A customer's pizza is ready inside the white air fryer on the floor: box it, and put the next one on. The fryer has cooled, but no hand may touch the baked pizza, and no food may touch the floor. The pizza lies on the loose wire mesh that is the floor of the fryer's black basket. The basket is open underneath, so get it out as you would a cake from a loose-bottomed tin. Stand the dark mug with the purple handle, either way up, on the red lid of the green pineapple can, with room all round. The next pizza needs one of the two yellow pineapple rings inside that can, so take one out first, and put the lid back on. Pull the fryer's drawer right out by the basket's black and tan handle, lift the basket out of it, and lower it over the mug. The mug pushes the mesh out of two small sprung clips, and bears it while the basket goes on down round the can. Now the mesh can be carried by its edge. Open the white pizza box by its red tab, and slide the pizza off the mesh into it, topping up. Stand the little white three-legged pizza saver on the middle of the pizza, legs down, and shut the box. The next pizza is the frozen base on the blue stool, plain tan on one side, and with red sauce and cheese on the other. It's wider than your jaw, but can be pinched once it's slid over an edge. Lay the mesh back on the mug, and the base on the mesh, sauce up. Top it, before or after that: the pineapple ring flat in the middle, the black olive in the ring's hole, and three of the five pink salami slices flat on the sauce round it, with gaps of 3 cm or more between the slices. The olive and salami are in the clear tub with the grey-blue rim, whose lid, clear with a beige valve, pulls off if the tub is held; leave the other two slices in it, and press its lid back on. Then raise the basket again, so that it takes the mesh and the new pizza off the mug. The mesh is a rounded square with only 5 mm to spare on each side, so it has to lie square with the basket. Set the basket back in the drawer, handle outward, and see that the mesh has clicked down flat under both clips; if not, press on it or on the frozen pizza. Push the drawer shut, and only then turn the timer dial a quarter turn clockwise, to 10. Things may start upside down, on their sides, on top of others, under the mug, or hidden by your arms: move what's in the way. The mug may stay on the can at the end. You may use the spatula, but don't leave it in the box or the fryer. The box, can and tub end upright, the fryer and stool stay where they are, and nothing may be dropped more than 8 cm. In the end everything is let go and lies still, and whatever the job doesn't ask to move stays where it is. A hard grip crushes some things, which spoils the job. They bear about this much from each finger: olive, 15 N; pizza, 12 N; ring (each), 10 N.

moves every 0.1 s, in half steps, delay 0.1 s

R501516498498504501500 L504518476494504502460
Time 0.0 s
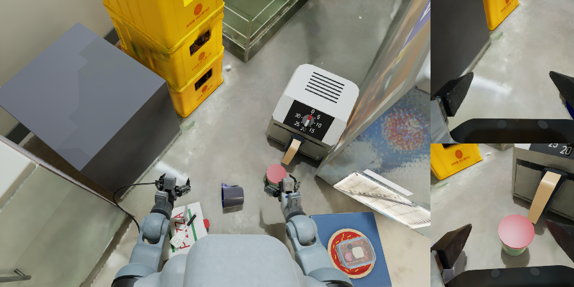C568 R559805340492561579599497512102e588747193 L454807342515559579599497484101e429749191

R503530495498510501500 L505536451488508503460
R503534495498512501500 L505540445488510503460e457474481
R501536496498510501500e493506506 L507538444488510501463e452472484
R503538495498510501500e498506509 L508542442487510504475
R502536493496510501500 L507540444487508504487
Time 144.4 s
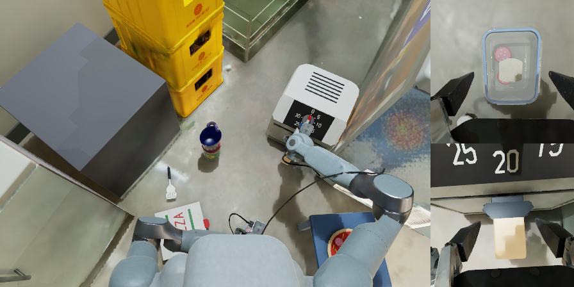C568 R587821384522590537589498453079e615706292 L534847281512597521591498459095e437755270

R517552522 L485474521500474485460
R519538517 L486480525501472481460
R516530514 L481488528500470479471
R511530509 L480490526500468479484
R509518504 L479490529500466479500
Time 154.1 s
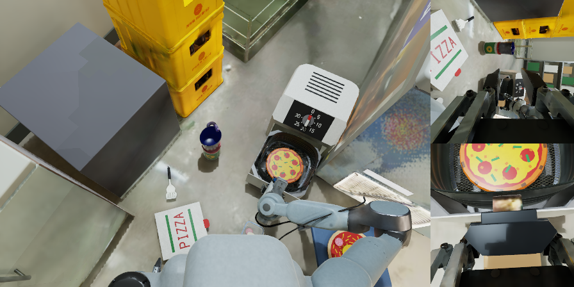C568 R559824329522590537588498453060e620717277 L446776257515529594506404529030e395674168

R498440499
R497438497
R496436499
R496436499
R496436499
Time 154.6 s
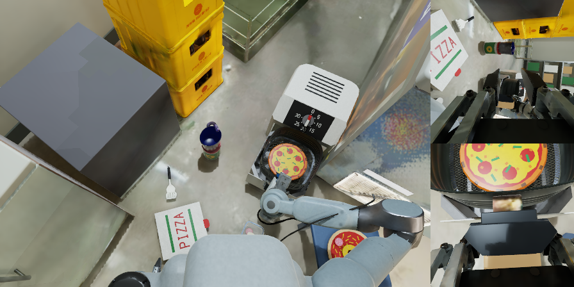C568 R559809329522590537588498453060e624711277 L446776257515529594506404529030e395674168

R496438499
R496440499e509464510
R490444503500496500490e505464517
R485450504
R476462505500492500490
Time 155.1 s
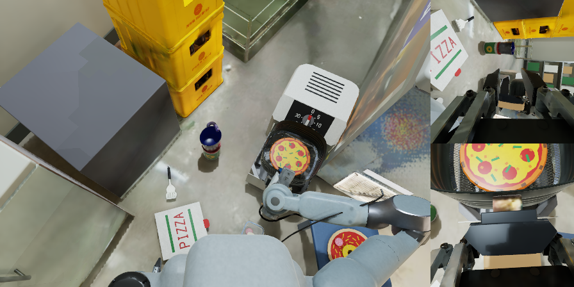C568 R558794330522590537588498453060e626703280 L446776257515529594506404529030e395674168

R467468507500488500490
R458476514500484500490e485478533
R452482516501482502490e478476541
R448490521500480500490
R443500520499480498490
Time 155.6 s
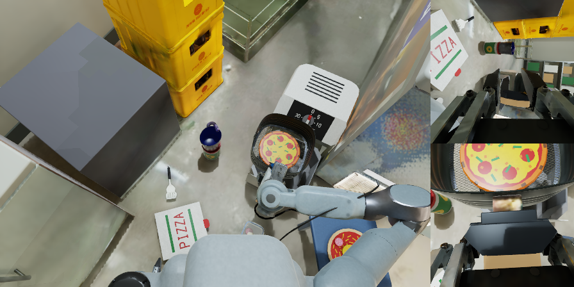C568 R548787333516590540594499465060e622699287 L446776257515529594506404529030e395674168

R438504522500478500490
R440504523500478500490
R442502523500480500490e463482544
R440502523500478500490e461478544
R443500526501478498490
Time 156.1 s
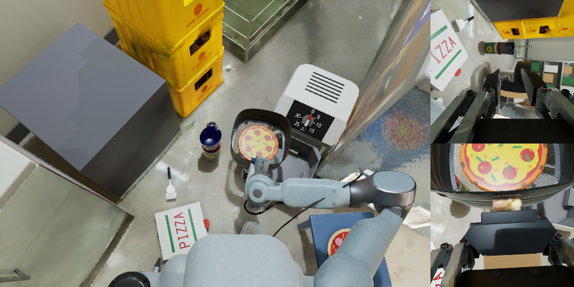C568 R531787338508590542599499484060e613699296 L446776257515529594506404529030e395674168

R443502525499480498490
R439504521498480499490
R440502523500478500490
R441500527502478499490e463484529
R441502525500480500490e461484530
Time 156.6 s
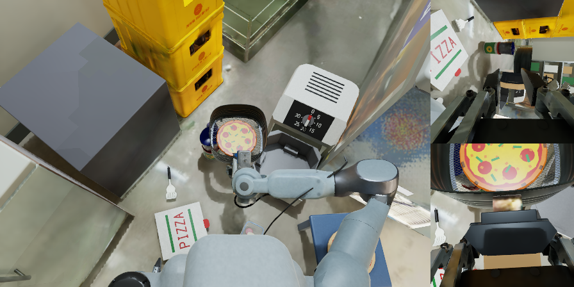C568 R516788344500590543600498504060e604698304 L446776257515529594506404529030e395674168

R446502523500482500490
R458502520500484500490
R465502516499488498490
R482500511502494499490
R484500509500494500490
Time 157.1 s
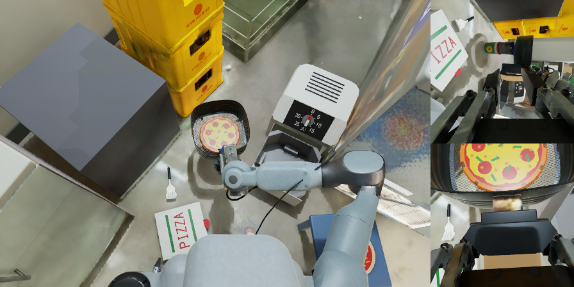C568 R504788349494590543598498518060e596696309 L446776257515529594506404529030e395674168

R483502507500494500490
R479502506500494500490
R485500506500494500490
R488500508500494500490
R488500508
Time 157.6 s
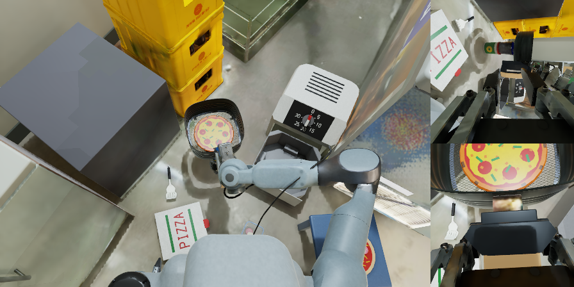C568 R499788351491590542597499523060e594696311 L446776257515529594506404529030e395674168

R485500506500496500490
R487500504500494500490
R494500502
hold
hold
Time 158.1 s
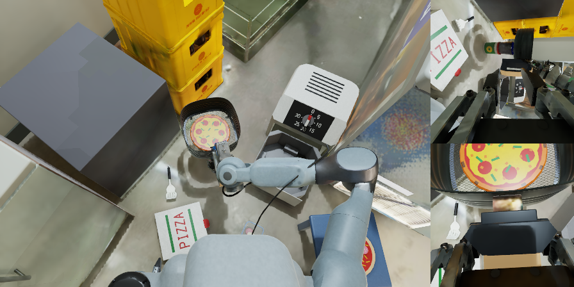C568 R497788352490590542596499526060e592696312 L446776257515529594506404529030e395674168

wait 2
R498516501
R498528501498502499490
R499526496
R499520496
R499520498
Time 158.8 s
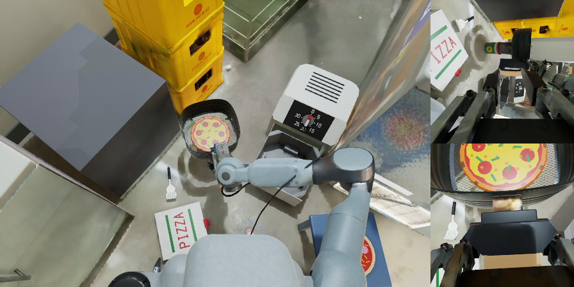C568 R497792352491591541597498526060e591697312 L446776257515529594506404529030e395674168

R499522496
R499520496
R499518498
R499518498
R500520494
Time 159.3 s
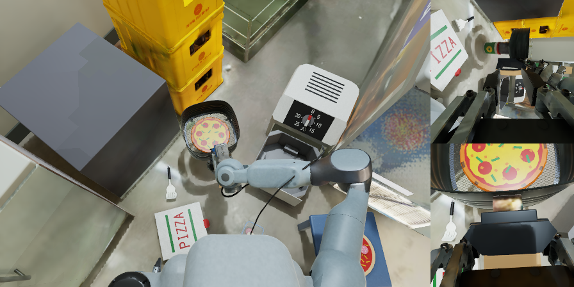C568 R496796353491590542597498526060e590699312 L446776257515529594506404529030e395674168

R499522490
R501520489
R501516487e501514496
R501512487
R502506493
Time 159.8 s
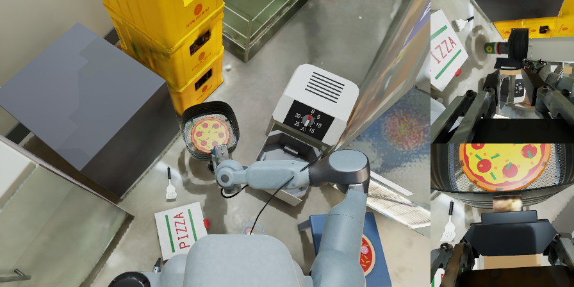C568 R496798352490590542597498526060e589701311 L446776257515529594506404529030e395674168

R503506495
R503506495
R503504495
R503504495
R503502497
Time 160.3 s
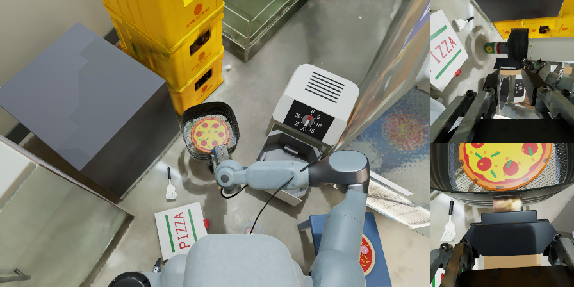C568 R496798352491590542597498526060e589701311 L446776257515529594506404529030e395674168

hold
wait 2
R498502499
R495502497
R493502498
R491502496
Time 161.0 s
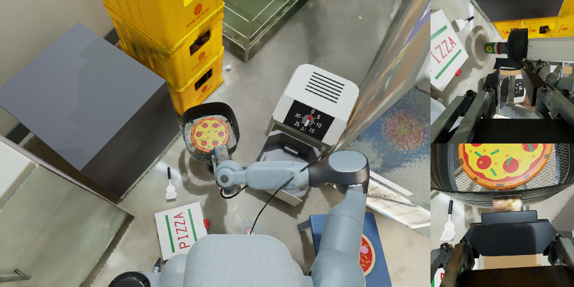C568 R496799352491591541597498525060e589701311 L446776257515529594506404529030e395674168

R489502497
R488502495
R491500496
R493500498
R493500498
